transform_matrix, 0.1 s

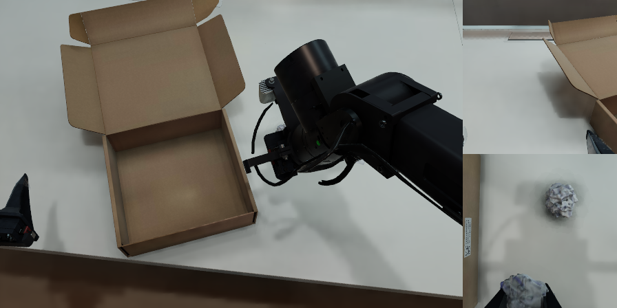R 344 -87 94, 32 15 -94, 41 -91 -1, 26. L 241 306 139, 98 5 -20, 5 -100 -1, 88. Camera 77 -25 600, 46 5 -89, 10 -99 0
right matrix: 0.855 0.411 0.315 0.344 0.381 -0.912 0.153 -0.087 0.351 -0.011 -0.936 0.094; gripper: 0.026
left matrix: 0.197 0.046 0.979 0.241 0.000 -0.999 0.047 0.306 0.980 -0.009 -0.197 0.139; gripper: 0.088

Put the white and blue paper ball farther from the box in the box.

right matrix: 0.893 0.377 0.246 0.315 0.363 -0.926 0.104 -0.031 0.267 -0.003 -0.964 0.106; gripper: 0.000
